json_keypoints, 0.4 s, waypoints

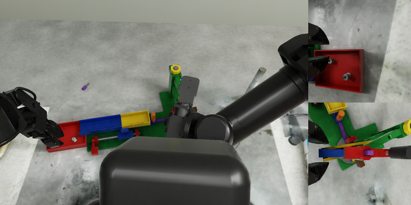R 394 -56 134, 50 -11 -86, -22 -98 -1, 35. L 354 358 86, 6 -25 -97, 98 21 0, 23. Camera -20 18 833, 59 2 -81, 4 -100 0
{"right": {"points": [334.5, -43.6, 237.4, 400.2, -29.3, 134.2, 388.1, -83.3, 133.9]}, "left": {"points": [347.2, 388.0, 201.5, 375.4, 362.1, 85.7, 333.0, 353.0, 85.5]}}

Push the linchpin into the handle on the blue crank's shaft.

{"right": {"points": [336.5, -44.2, 233.1, 401.7, -31.8, 129.8, 390.4, -82.4, 129.6]}, "left": {"points": [347.4, 388.3, 201.2, 375.4, 362.3, 85.4, 332.7, 353.2, 85.3]}}
